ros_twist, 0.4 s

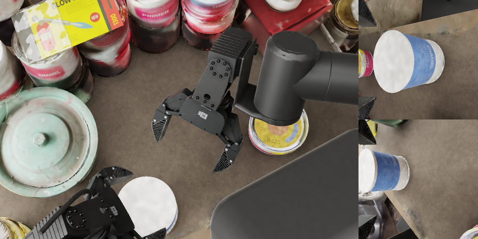R 268 12 142, -34 45 -83, -79 -61 -1, 108. L 229 104 137, 7 -55 -83, 99 14 -1, 108. Camera 105 100 1107, 24 -10 -96, -40 -92 0

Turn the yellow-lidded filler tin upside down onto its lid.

right_twist: {linear: {x: 0.007, y: -0.110, z: 0.003}, angular: {x: 0.00, y: 0.01, z: -0.25}}
right_gripper: {position: 0.108}
left_twist: {linear: {x: 0.033, y: -0.111, z: 0.005}, angular: {x: -0.01, y: 0.00, z: -0.23}}
left_gripper: {position: 0.108}
